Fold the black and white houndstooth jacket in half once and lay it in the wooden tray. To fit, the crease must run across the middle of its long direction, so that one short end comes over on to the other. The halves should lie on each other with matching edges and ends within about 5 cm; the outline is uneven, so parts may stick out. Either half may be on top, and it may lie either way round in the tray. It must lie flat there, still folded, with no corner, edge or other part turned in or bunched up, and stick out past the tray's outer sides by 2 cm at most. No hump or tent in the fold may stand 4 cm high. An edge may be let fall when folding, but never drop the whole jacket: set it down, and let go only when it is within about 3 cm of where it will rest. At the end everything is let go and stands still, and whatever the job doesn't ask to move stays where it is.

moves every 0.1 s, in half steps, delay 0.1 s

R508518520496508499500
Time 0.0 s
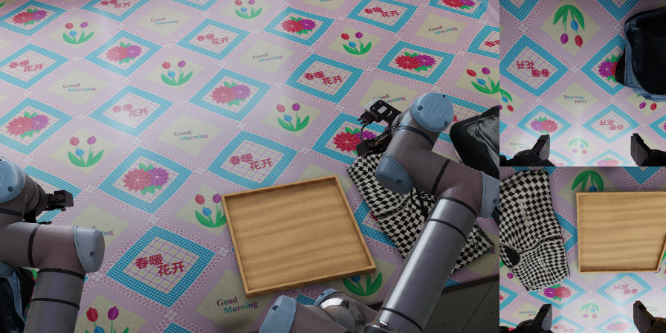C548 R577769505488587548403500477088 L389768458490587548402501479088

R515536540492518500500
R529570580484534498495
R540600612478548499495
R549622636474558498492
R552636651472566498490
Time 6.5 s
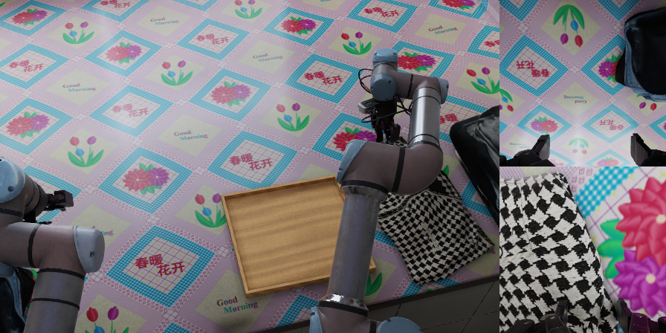C548 R611874607512595471463531587057 L389768458490587548402501479088

R502510498
R500500500
hold
R500498500
R500496498
R500494500
R500494500
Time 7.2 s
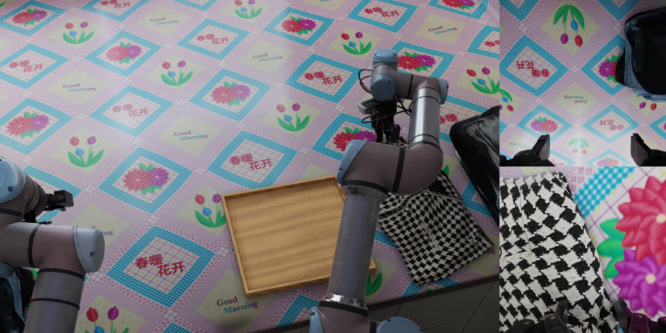C548 R611874608512595471463531587057 L389768458490587548402501479088

R500496500
R500496500
hold
R500498500500500500460
R500498500500500500460
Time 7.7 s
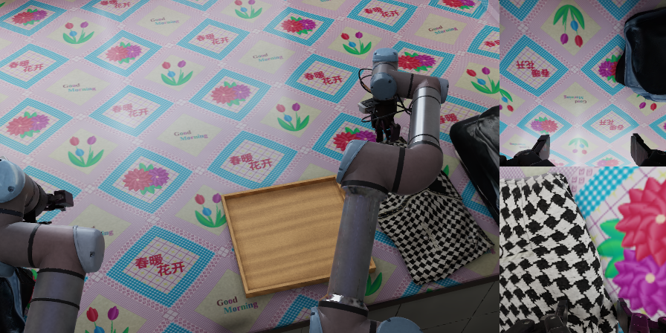C548 R611873608512595471463531587057 L389768458490587548402501479088

R500498500500500500460
hold
R500498498500500500460
R500500498500500500473
R500500498500500500483
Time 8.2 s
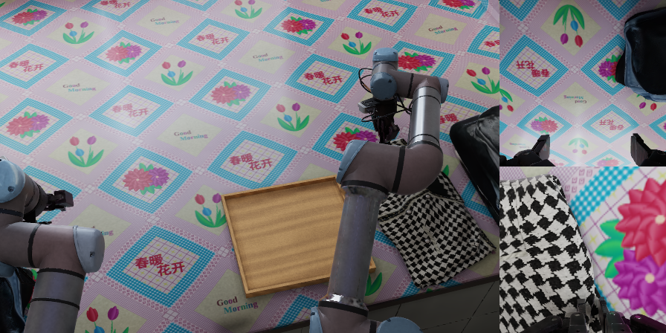C548 R611873608512595471463531587017 L389768458490587548402501479088

R502498500500500500483
R502496500502500500490
R502496502502500500490
R502496500500500500490
R502498500
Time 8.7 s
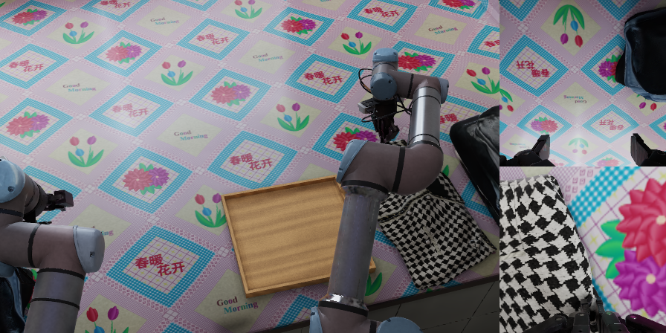C548 R611873607511595471463531587010 L389768458490587548402501479088

hold
hold
hold
R500482492504500501490
R502458484508498502490
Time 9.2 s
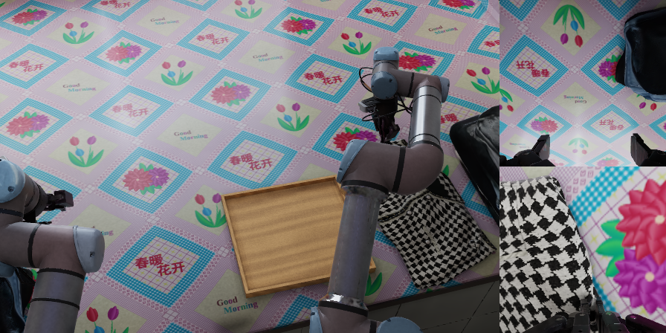C548 R611872608511595471463531587010 L389768458490587548402501479088

R503408470513496505490
R505360458521496507490
R506328446524494510490
R508306436528494511490
R512296429526484512490
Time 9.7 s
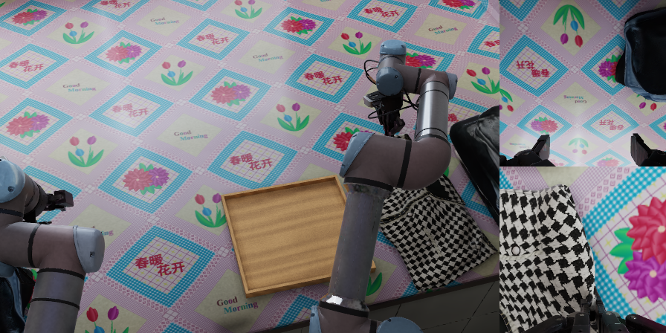C548 R612855602509597480460522589010 L389768458490587548402501479088

R516292422524474512490
R522292415520462513490
R525294409518456512490
R527296408516450512490
R528296404516448512490
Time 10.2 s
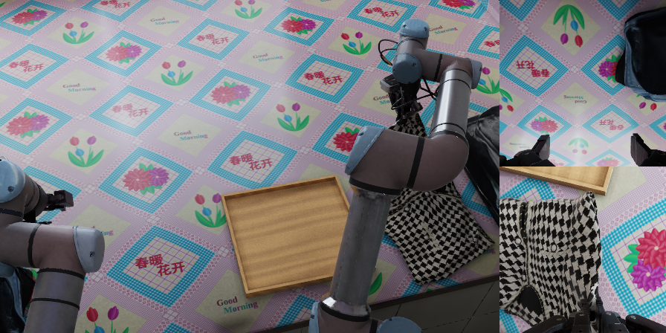C548 R616825590505600492445510583010 L389768458490587548402501479088

R519300400514444509490
R510304395514442509490
R486320390510434509490
R468336388507426506490
R449352384503418503490
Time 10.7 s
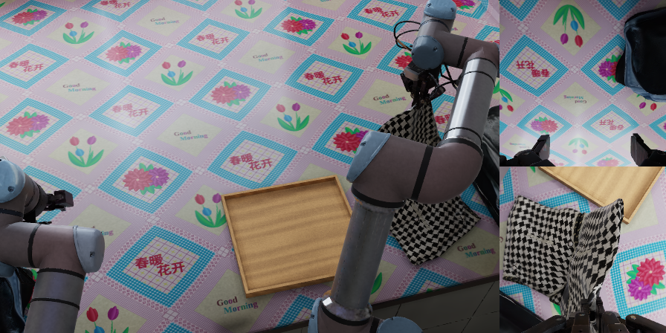C548 R617796575501600499422501562010 L389768458490587548402501479088

R435362381502414502490
R423374380502412500490
R412382381502410500490
R394402388502410500490
R377418394500410500490
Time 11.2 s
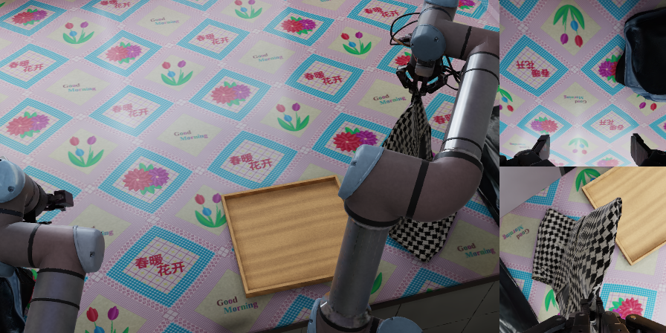C548 R608778560500600500404500527010 L389768458490587548402501479088

R354440403500408500490
R336458409500408500490
R323476414500410500490
R315486419500410500490
R311498422500432500490
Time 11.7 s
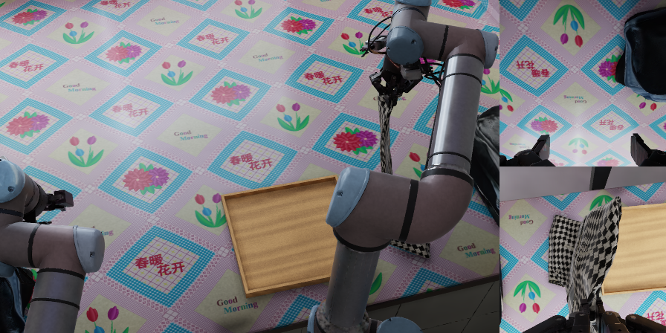C548 R584769545500600500403500475010 L389768458490587548402501479088

R308506425500454500490
R307516427500474500490
R306522431502486500490
R308526432502494500490
R306528433
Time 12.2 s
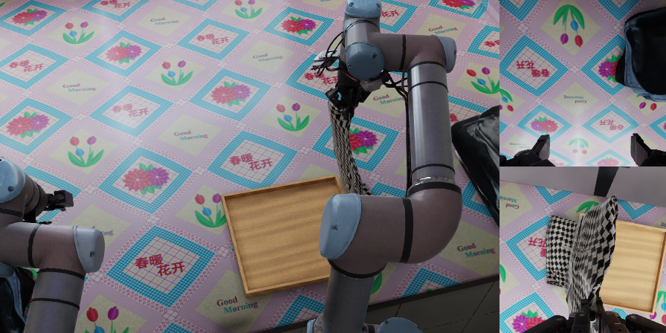C548 R555771534500600500410500457010 L389768458490587548402501479088

R308534434
R310540434
R318552436500502500490
R326562438
R335576440500506500490
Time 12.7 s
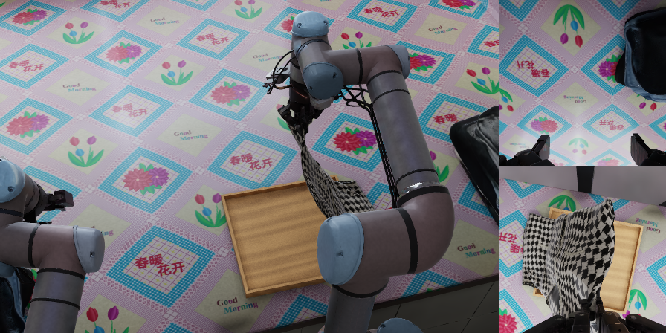C548 R530776526500600500410500457010 L389768458490587548402501479088

R343586444500506500490
R354594448500508500490
R364600450500510500490
R381598456500510500490
R396594462500510500490
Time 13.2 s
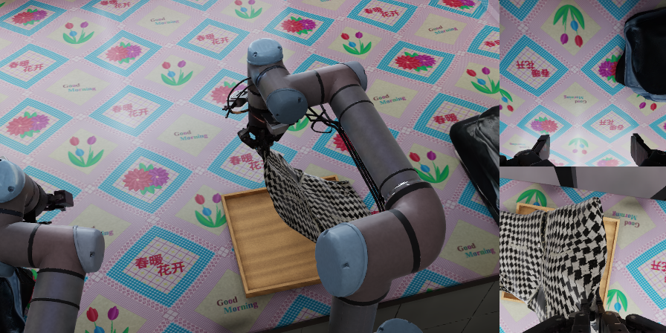C548 R507788518500600500408501460010 L389768458490587548402501479088

R417578469500508502490
R436564475500506502490
R456544484
R474528490
R485516493
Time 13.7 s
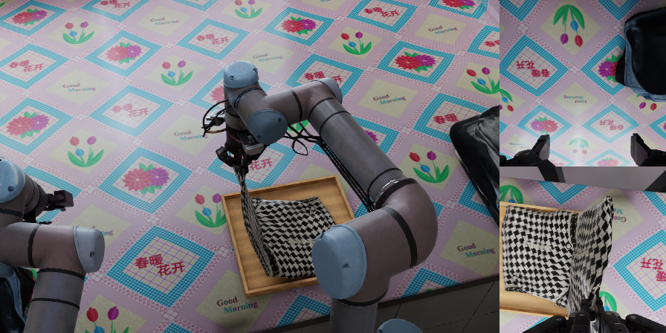C548 R495800514500600500407500464010 L389768458490587548402501479088

R491508496
R495506497
R497504497
hold
hold
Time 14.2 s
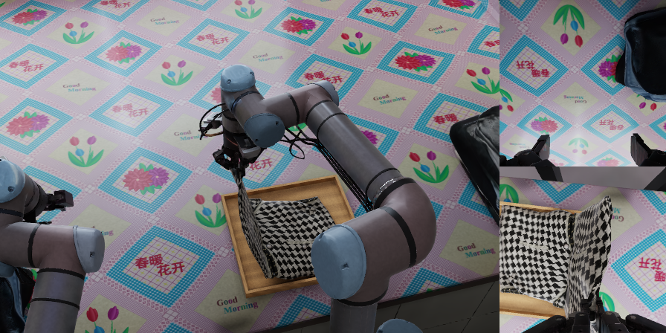C548 R494801514500600500407500464010 L389768458490587548402501479088

hold
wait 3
R518508504500502502490
R532520505499502506490
R565534513495504513490
R592544519491506521490
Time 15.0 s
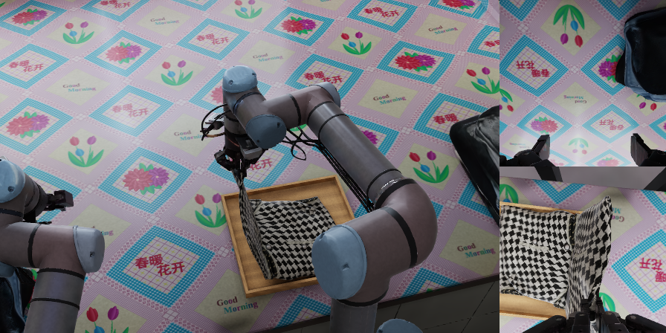C548 R496802514498600500407498464010 L389768458490587548402501479088

R619544525489506528490
R636542531488506534490
R646542533487506538490
R650546534487506540490
R650556534487506540491
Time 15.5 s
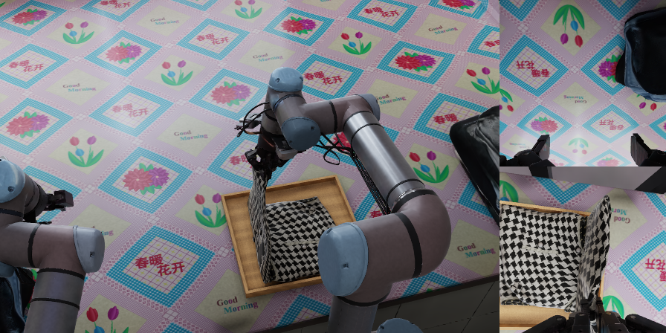C548 R515809518482598493407481468009 L389768458490587548402501479088

R646562533487506540491
R643574531487506540491
R637584529489506541491
R631596528488506542491
R625606527488506542491
